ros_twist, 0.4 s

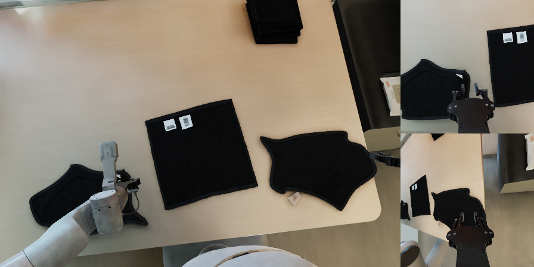R 297 -499 99, 45 42 -79, 1 -88 -47, 32. L 297 272 62, 37 4 -93, 11 -99 0, 32. Camera 170 56 1032, 26 -3 -97, -10 -100 0

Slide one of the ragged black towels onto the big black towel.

right_twist: {linear: {x: 0.000, y: 0.000, z: 0.000}, angular: {x: 0.00, y: 0.00, z: 0.00}}
right_gripper: {position: 0.032}
left_twist: {linear: {x: -0.002, y: 0.009, z: -0.038}, angular: {x: 0.00, y: 0.00, z: 0.00}}
left_gripper: {position: 0.032}
